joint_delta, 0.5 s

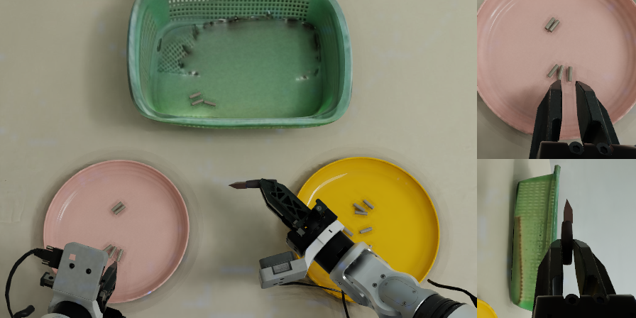R joints -44 -62 85 -9 -23 3 -31, 305 -29 99, 63 78 -5, 6 2 100, 11. L joints 29 53 2 -55 -68 49 31, 192 167 44, 70 -13 -70, -18 -98 -1, 14. Camera 81 -18 927, 30 3 -95, 11 -99 0

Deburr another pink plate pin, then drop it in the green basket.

R500500500500500500500489 L520512487501503480498501
